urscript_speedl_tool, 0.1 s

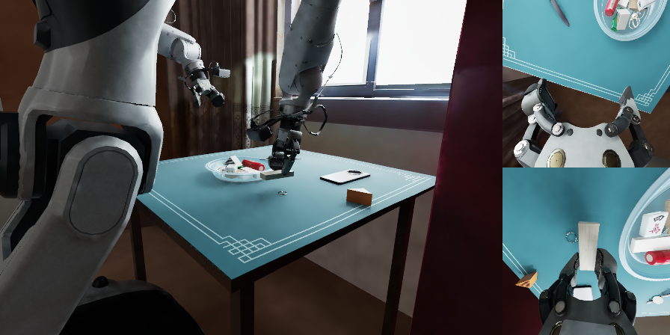R 82 206 754, -18 98 -11, -49 0 87, 29. L -157 57 1135, 40 88 -26, -53 0 -85, 120. Camera 259, 0 25 97, 100 0 0

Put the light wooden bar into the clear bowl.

speedl(in_tool([0.001, 0.032, -0.039, -0.01, -0.05, -0.07]), a=5) # right
rq_move(255) # right
speedl(in_tool([0.000, 0.000, 0.000, 0.00, 0.00, 0.00]), a=5) # left
rq_move(0) # left
